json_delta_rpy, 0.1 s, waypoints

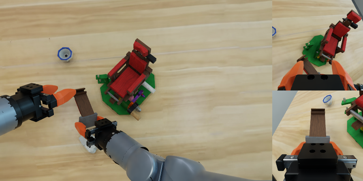R 262 127 105, 55 61 -57, 30 -78 -55, 52. L 314 157 236, 49 -55 -68, -37 -84 41, 50. Camera 138 1 756, 30 -2 -95, -8 -100 0

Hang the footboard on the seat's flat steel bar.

{"right": {"position": {"x": -5.0, "y": -7.4, "z": 11.3}, "rotation": {"roll": 3.9, "pitch": 1.2, "yaw": -1.9}, "grip": 0.42}, "left": {"position": {"x": -2.1, "y": -6.3, "z": 0.2}, "rotation": {"roll": -3.5, "pitch": 2.5, "yaw": 1.4}, "grip": 0.55}}
